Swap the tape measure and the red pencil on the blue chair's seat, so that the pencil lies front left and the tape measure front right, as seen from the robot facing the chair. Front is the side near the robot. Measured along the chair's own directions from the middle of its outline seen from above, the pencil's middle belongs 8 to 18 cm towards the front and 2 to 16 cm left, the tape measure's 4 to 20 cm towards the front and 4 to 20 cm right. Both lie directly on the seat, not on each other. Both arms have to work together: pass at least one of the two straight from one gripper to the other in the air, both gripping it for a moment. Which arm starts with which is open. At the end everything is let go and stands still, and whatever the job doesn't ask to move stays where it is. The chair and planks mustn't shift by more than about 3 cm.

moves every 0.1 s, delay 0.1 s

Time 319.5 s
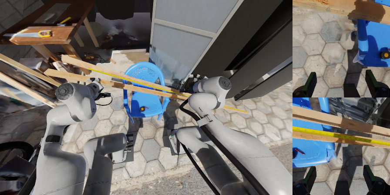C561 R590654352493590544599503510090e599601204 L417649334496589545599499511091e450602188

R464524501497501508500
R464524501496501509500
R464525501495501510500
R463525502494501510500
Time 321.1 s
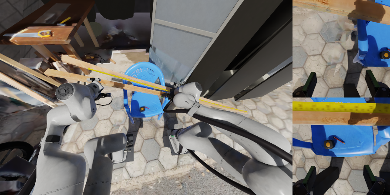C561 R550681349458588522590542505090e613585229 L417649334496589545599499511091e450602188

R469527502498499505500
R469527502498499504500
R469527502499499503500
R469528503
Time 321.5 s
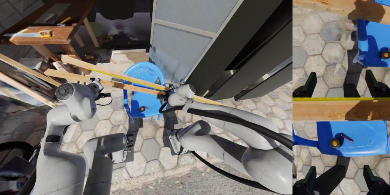C561 R540688348452586518588548504090e612581241 L417649334496589545599499511091e450602188

R470527504502499501500
R470527505503498499500
R470527506503498498500
R469526507504498496500
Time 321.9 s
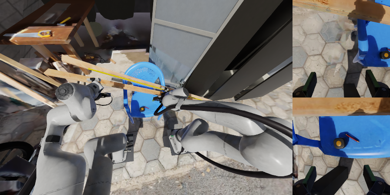C561 R531696346451585519587549505090e609577253 L417649334496589545599499511091e450602188

R469527508505499495500
R469527509506499494500
R469529509507498492500
R470529510508498491500e433500534
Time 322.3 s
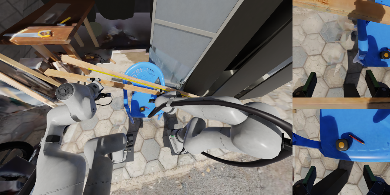C561 R521703345453586521588546508090e601575265 L417649334496589545599499511091e450602188

R470529511509498490500
R470530511509498489500
R468531511510498488500
R467532510510498487500
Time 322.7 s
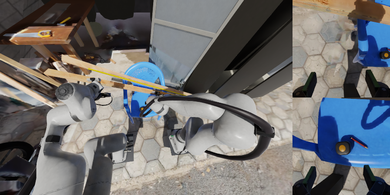C561 R513710345459587526591539513090e584576272 L417649334496589545599499511091e450602188

R468533509510498487500
R469534509510498487500
R472536509511498488500
R475535512512499488500
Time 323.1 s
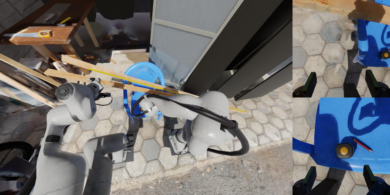C561 R504719343466589531594530517090e565581274 L417649334496589545599499511091e450602188

R478535515512498488500
R480537515511498489500
R485539516510498490500
R489541516509499492500
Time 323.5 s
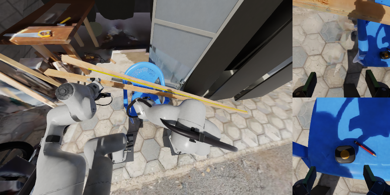C561 R499729343475589538596518520090e546590268 L417649334496589545599499511091e450602188

R491530515507499495500
R493527515506499496500
R494523514505499497500
R494521512504500499500
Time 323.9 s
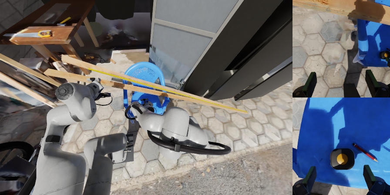C561 R498739345481589542597510522090e533600262 L417649334496589545599499511091e450602188

R494515510503500500500
R495513509
R494511508
R494510507
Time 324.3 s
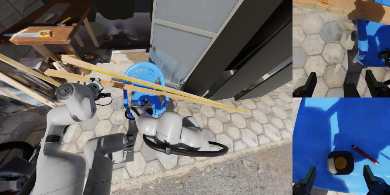C561 R497745346482588544597508523090e528606260 L417649334496589545599499511091e450602188

R494510507
R495510506502500501500
R495510506
R495509505
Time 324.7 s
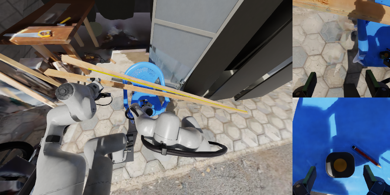C561 R497748347483588544597508523090e526609259 L417649334496589545599499511091e450602188

R495506505
R495503505
R495500505
R495499504
